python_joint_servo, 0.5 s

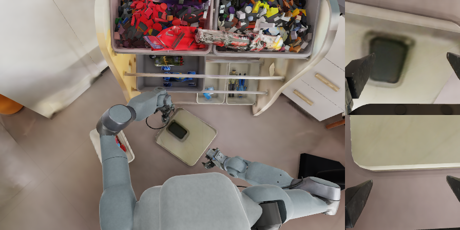R joints -65 29 -31 110 39 -27 10, 229 -173 105, 30 32 -90, 74 -68 0, 93. L joints -12 -81 100 -52 147 -2 -45, 493 25 116, -11 -19 -98, 87 -49 0, 88. Camera 102 48 1452, 29 -3 -96, -9 -100 0
right.servo_j([-1.141, 0.504, -0.539, 1.926, 0.676, -0.473, 0.171])
right.gripper.move(0.093)
left.servo_j([-0.216, -1.410, 1.743, -0.916, 2.567, -0.026, -0.787])
left.gripper.move(0.088)

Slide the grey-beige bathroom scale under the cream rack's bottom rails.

right.servo_j([-1.097, 0.604, -0.556, 1.840, 0.669, -0.578, 0.170])
right.gripper.move(0.092)
left.servo_j([-0.247, -1.354, 1.725, -1.016, 2.533, -0.115, -0.754])
left.gripper.move(0.087)
